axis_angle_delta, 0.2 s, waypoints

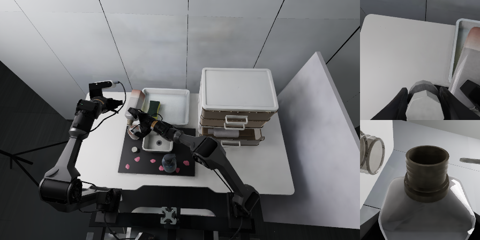R 397 223 170, 53 84 -10, -14 21 97, 67. L 368 308 299, 59 12 -80, 20 -98 0, 32. Camera -86 -45 1047, 46 3 -89, 4 -100 -1

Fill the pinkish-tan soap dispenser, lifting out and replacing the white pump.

right position: 0.5 -0.1 -0.5; rotation: 0.16 0.99 -0.01 12.6; gripper: 5.7
left position: 0.0 0.0 0.0; rotation: -0.55 -0.80 -0.25 0.1; gripper: 2.2
